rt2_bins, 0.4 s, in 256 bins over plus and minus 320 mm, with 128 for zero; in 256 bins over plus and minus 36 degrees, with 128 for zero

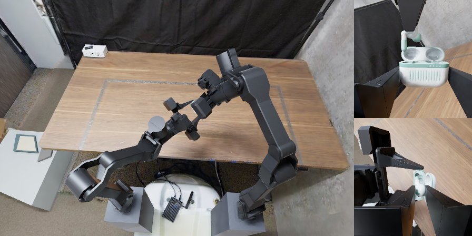R 304 -44 320, 31 49 -82, 79 -61 -7, 11. L 316 -22 261, 70 -71 11, -53 -62 -58, 56. Camera -155 21 898, 55 3 -83, 6 -100 0

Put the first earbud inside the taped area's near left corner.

0 128 128 129 128 128 128 235 128 128 128 128 128 128 120
